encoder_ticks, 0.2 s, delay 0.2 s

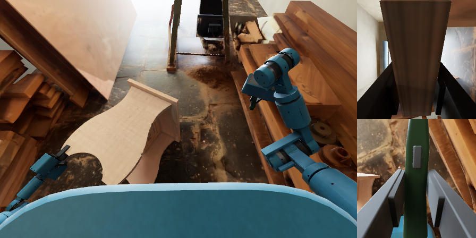R joints 147 -91 56 92 12 -127 -121, 549 -356 743, 36 -17 -92, -44 -90 -1, 21. L joints -73 -55 112 -52 -8 -66 69, 436 593 497, 90 -43 0, 0 0 -100, 23. Torso joints 16. Base. Camera 65 -1 1263, 59 -1 -81, -2 -100 -1
3718,1016,2690,3091,2185,604,676,21,1219,1420,3318,1461,1956,1292,2836,23,16,0,0,2048

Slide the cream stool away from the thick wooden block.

3718,1016,2690,3091,2185,604,675,0,1214,1422,3319,1472,1954,1287,2832,16,16,0,0,2048
